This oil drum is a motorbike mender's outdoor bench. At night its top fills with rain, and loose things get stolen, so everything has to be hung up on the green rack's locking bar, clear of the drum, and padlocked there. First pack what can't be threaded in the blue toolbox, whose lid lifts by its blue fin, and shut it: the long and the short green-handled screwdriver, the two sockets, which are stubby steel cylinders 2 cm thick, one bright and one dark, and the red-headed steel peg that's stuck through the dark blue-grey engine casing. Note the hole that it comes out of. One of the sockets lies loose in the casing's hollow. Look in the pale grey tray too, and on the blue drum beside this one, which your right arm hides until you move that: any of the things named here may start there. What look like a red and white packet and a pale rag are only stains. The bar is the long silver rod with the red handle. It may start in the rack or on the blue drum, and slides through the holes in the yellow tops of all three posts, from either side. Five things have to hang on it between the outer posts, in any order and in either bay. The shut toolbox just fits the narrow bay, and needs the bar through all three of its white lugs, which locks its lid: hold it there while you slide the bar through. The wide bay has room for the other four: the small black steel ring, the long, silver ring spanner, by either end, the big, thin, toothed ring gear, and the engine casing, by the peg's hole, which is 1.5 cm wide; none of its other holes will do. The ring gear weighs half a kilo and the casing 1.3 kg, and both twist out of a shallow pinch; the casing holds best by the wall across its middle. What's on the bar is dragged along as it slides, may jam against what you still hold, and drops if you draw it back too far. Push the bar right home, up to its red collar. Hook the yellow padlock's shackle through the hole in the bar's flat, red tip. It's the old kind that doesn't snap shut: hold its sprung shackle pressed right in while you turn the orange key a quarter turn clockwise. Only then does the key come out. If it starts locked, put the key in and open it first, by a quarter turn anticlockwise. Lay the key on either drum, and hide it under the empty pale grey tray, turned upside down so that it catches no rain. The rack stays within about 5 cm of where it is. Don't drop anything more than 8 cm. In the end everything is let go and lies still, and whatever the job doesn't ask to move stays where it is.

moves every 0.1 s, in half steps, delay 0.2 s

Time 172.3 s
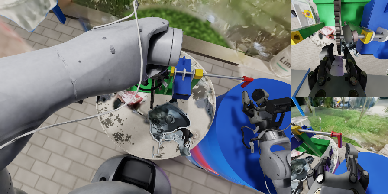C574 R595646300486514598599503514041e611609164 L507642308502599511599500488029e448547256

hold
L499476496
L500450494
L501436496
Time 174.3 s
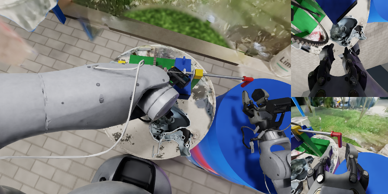C574 R595646300486514598599503514041e611609164 L516648281522597508567491426029e441543254

L508546466500520500500e513522521
L517554467504526499500e519528525
L512554465500524500500
L515554468501522502500
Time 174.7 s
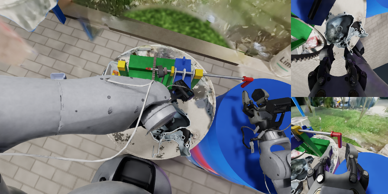C574 R595646300486514598599503514041e611609164 L519658274524597506552492415029e444546257

L518558471503524501500
L515558470503522501500
L507536483503512501500
L505530490500508500500e510524518
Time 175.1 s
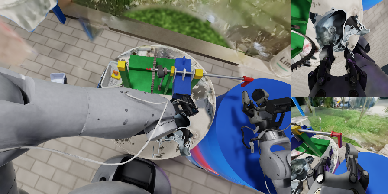C574 R595646300486514598599503514041e611609164 L522669268525597503538493408029e450552260

L509532495500508500500e509528520
L508532491500506500500
L508526493
L504522494501504502500
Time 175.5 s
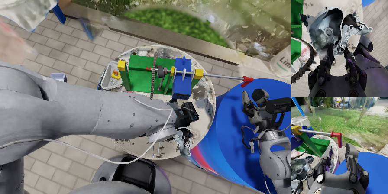C574 R595646300486514598599503514041e611609164 L524675266526597502533494406029e453556262

L504518499
L503516497500504500500e499520517
L503516497e497522518
L503516495500502500500
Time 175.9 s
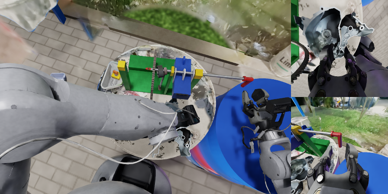C574 R595646300486514598599503514041e611609164 L525678266525597503530495405029e455559263

L503514497
L501510497
L501504502
hold
